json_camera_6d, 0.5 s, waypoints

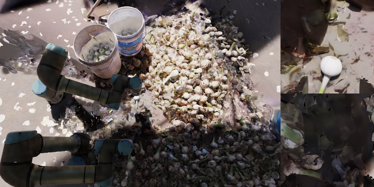R -73 348 1096, 0 27 96, -52 -82 23, 87. L -30 15 1271, 0 26 97, 93 -35 9, 70. Camera 1352, 0 -26 -96
{"right": {"position": [-0.073, 0.348, 1.096], "rotation": [-0.854, 0.502, -0.140, -0.521, -0.823, 0.226], "gripper": 0.087}, "left": {"position": [-0.030, 0.015, 1.271], "rotation": [-0.359, -0.902, 0.241, 0.933, -0.346, 0.095], "gripper": 0.070}}

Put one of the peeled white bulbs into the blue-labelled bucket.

{"right": {"position": [-0.074, 0.348, 1.096], "rotation": [-0.855, 0.500, -0.139, -0.519, -0.824, 0.226], "gripper": 0.087}, "left": {"position": [-0.031, 0.037, 1.361], "rotation": [-0.294, -0.922, 0.251, 0.956, -0.285, 0.072], "gripper": 0.070}}
